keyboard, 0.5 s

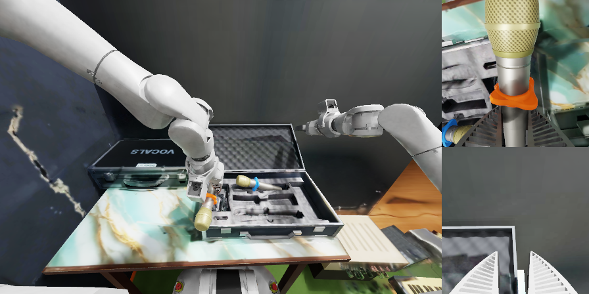R 404 342 689, -1 50 86, 100 0 1, 42. L -35 441 385, 7 94 33, -98 0 19, 34. Base. Camera 597, 0 55 84, 100 0 0

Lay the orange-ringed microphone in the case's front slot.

R> x1 L> d62 f1 s3 e20 x34
